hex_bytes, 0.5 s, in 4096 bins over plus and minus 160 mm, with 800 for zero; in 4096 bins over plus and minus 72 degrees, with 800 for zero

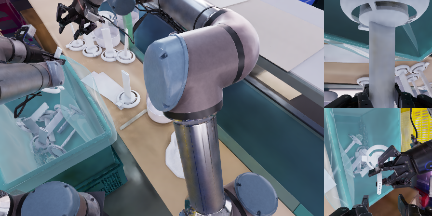R -345 417 670, -67 74 -10, -67 -65 -36, 51. L -416 522 643, 26 69 68, -85 -16 49, 41. Camera 749, 3 79 61, 100 -4 0

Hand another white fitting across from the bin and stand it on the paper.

7FD8068038008008006937FE8007FE7FE7FC7FFFE7
